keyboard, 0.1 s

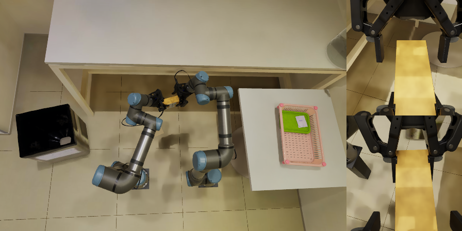R 151 1525 616, -48 86 -15, -30 0 95, 88. L 94 1529 597, 69 69 22, 30 0 -95, 43. Camera 2373, 9 95 31, 100 -9 0

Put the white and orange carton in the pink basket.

R> x40 L> x40
